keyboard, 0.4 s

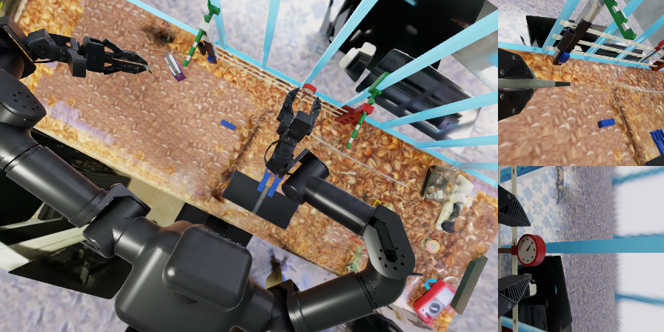R 183 767 207, 40 42 82, 90 2 -44, 60. L -344 796 315, 77 63 4, -37 51 -78, 12. Camera 996, 0 100 -2, 100 0 0

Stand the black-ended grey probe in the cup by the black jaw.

R> a1 r1 s2 L> d16 r12 w9 k4 q3 l5 x12
